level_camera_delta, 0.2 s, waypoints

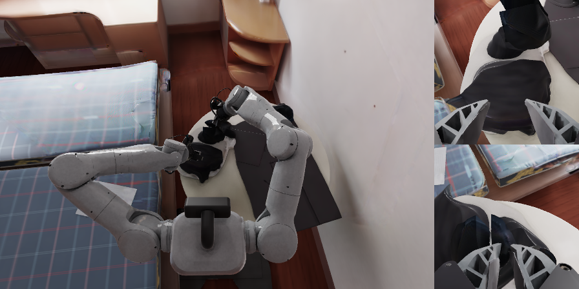R -17 992 639, -47 87 17, 35 1 94, 13. L -123 1001 476, 19 87 46, 93 0 -38, 43. Camera 1200, -1 89 46, 100 1 0

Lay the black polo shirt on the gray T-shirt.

R498469502501500501487 L500501500500500500501
